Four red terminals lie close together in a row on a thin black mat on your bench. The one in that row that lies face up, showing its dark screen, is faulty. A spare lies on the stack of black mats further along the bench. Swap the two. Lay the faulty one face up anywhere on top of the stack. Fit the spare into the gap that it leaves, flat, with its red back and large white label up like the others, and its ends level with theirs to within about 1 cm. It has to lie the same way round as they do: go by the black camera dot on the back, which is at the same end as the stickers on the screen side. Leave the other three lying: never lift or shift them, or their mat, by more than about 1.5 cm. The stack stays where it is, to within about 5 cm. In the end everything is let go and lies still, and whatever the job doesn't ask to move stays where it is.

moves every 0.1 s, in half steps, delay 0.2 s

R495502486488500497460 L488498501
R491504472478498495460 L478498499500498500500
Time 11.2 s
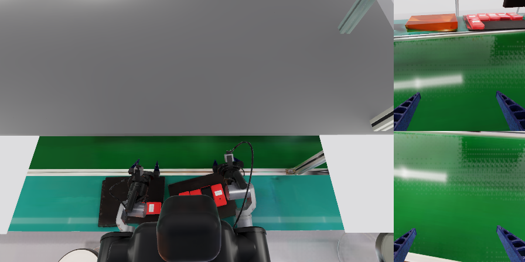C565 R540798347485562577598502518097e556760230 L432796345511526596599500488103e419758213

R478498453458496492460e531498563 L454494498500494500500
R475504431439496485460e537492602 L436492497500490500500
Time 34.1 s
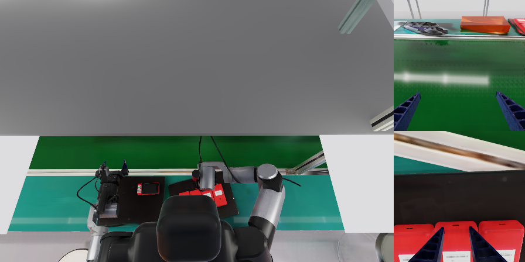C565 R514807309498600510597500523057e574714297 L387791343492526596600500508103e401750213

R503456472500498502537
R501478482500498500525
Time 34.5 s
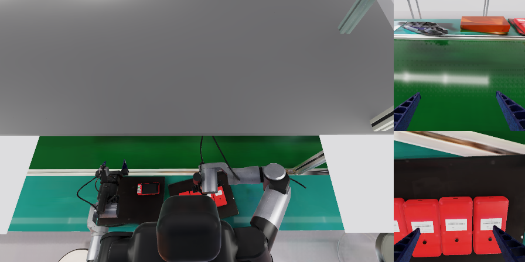C565 R515800304498600510597500524102e577711296 L387791343492526596600500508103e401750213

hold
hold
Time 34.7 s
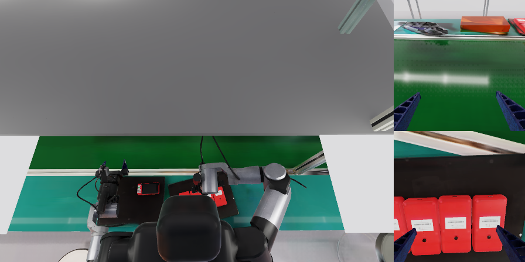C565 R515800304498600510597500523103e577711296 L387791343492526596600500508103e401750213

hold
hold
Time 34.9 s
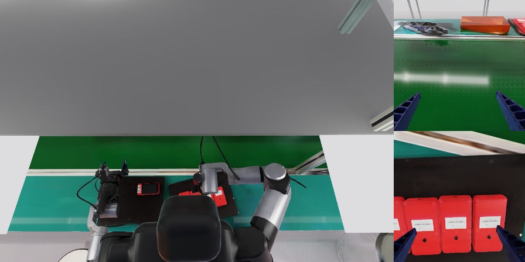C565 R515800304498600510597500523103e577711296 L387791343492526596600500508103e401750213

hold
hold
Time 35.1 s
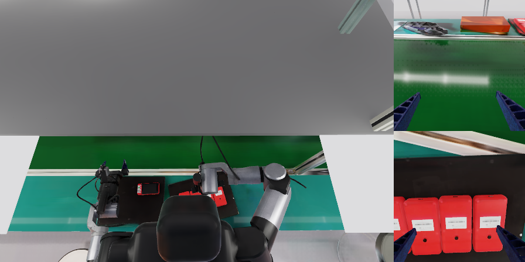C565 R515800304498600510597500523103e577711296 L387791343492526596600500508103e401750213

hold
hold
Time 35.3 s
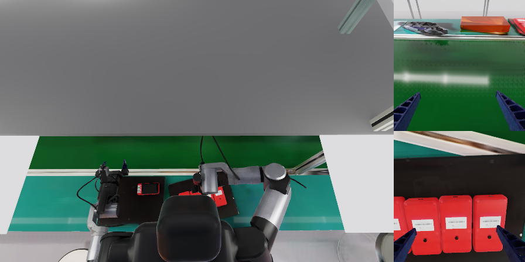C565 R515800304498600510597500523103e577711296 L387791343492526596600500508103e401750213

hold
hold
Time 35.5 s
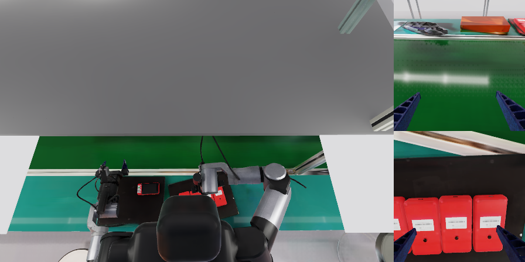C565 R515800304498600510597500523103e577711296 L387791343492526596600500508103e401750213

hold
hold
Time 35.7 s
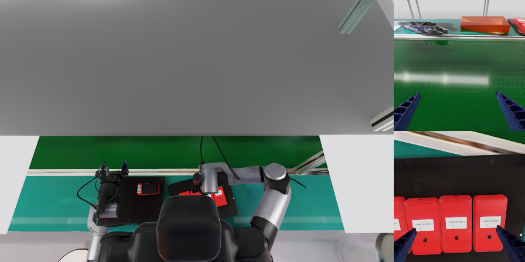C565 R515800304498600510597500523103e577711296 L387791343492526596600500508103e401750213

done
